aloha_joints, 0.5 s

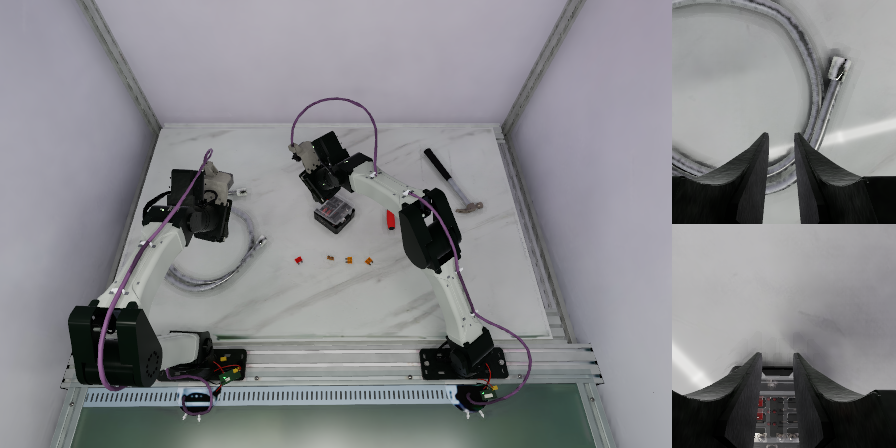R joints 35 134 112 -31 -9 -11, 454 43 48, 39 47 -79, 76 -65 0, 26. L joints -3 72 53 -38 7 10, 294 276 118, 54 -14 -83, -25 -97 0, 22. Camera -169 5 945, 50 -1 -86, -1 -100 1
[-0.056, 1.260, 0.931, -0.657, 0.117, 0.168, 0.26, 0.612, 2.340, 1.957, -0.542, -0.151, -0.194, 0.31]

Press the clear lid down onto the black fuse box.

[-0.056, 1.260, 0.931, -0.657, 0.117, 0.168, 0.26, 0.613, 2.341, 1.962, -0.563, -0.148, -0.196, 0.31]
